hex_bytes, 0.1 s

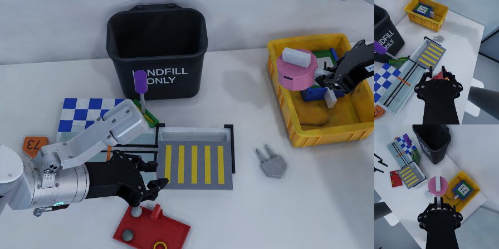R 219 504 386, -41 86 30, 56 -2 83, 10. L -53 587 256, 68 65 34, 52 -10 -85, 28. Camera 744, 0 86 51, 100 0 0

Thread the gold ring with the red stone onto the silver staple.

7A985A8227AA7D5838FFF7DA82280B83F7B67C796F
